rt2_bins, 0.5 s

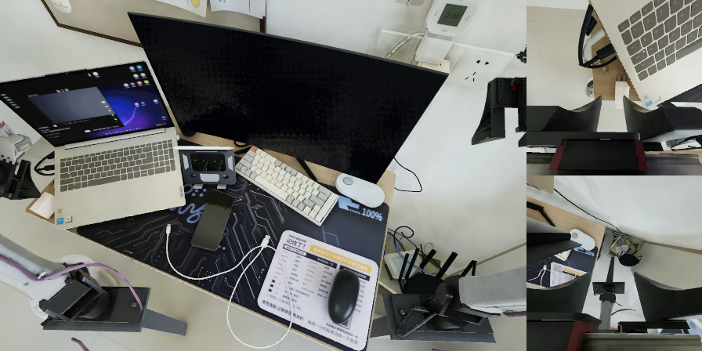R 271 -444 308, 49 1 -87, -2 -100 -2, 87. L 269 651 74, 45 -18 -87, -31 -95 3, 43. Camera -86 -6 717, 54 3 -84, 3 -100 -2

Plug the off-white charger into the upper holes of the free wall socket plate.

0 128 128 128 128 128 128 0 123 119 124 128 128 127 128
